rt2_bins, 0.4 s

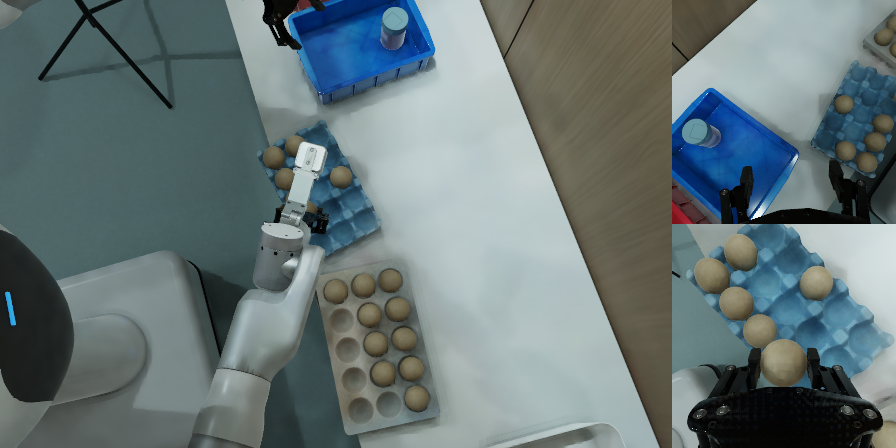R 502 99 110, 24 43 -87, 87 -49 0, 39. L 582 363 262, 46 -45 -77, -71 -71 0, 71. Camera 470 -191 1230, 7 22 -97, 96 -29 0

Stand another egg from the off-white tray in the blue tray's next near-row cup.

0 129 129 99 128 128 128 136 128 128 128 128 128 128 0
